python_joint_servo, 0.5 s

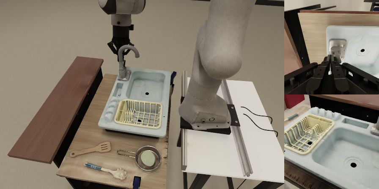R joints 3 0 -35 -145 22 131 -4, 372 -172 164, -1 35 -94, -100 -1 0, 2. Camera 156 559 688, 10 -69 -71, -99 -16 1
arm.servo_j([0.060, -0.002, -0.619, -2.524, 0.388, 2.286, -0.075])
arm.gripper.move(0.002)

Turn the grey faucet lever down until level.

arm.servo_j([0.037, -0.052, -0.636, -2.609, 0.347, 2.334, -0.090])
arm.gripper.move(0.000)
